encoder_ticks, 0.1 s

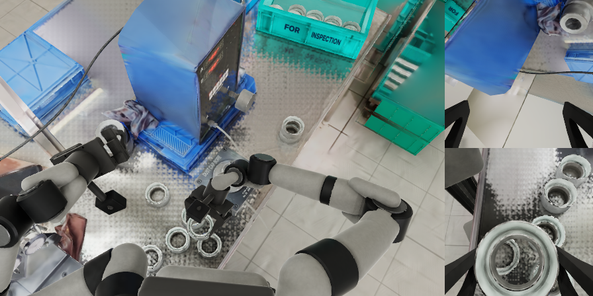R joints -56 41 -77 -117 10 -5 -74, 208 49 141, -62 34 -71, 48 88 0, 69. L joints 41 74 126 -140 31 -35 -91, 281 238 446, 78 -4 -62, -29 86 -42, 89. Camera -38 -20 1115, 44 3 -90, 7 -100 1
1409,2516,1171,722,2159,1990,1203,69,2510,2886,3477,461,2405,1644,1017,89

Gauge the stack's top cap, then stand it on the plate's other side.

1414,2479,1132,697,2123,1996,1204,28,2510,2886,3477,461,2405,1644,1017,89
